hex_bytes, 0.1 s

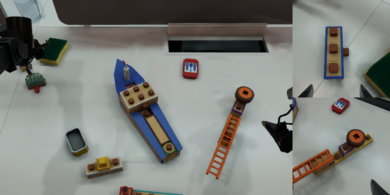R 308 528 316, -37 64 67, 87 -2 50, 87. L -399 641 604, -41 71 58, 82 0 58, 50. Camera 719, 0 82 57, 100 0 0

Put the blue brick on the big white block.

7F98087FF7F27F78130007FA8038208008008006BB
